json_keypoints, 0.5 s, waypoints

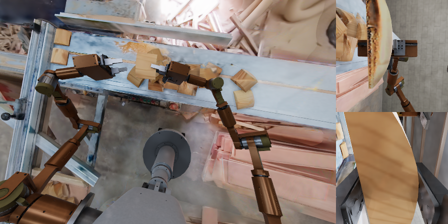R 655 121 236, 5 98 19, 4 -20 98, 28. L 628 253 278, 39 -90 -20, 4 -20 98, 78. Base. Head 12 46. Camera 468 -29 762, 0 8 -100, 20 -98 -8
{"right": {"points": [649.1, 3.9, 213.2, 654.4, 126.2, 213.1, 656.2, 116.8, 259.9]}, "left": {"points": [581.1, 360.6, 302.4, 630.0, 242.9, 325.9, 626.0, 262.8, 230.2]}, "base": [0.0, 0.0, 0.000], "head": [0.211, 0.804]}

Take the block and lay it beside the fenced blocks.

{"right": {"points": [649.6, 4.3, 214.3, 655.7, 125.4, 219.8, 656.9, 118.2, 255.3]}, "left": {"points": [591.2, 337.7, 288.9, 639.9, 221.4, 308.1, 638.0, 238.6, 223.6]}, "head": [0.209, 0.803]}
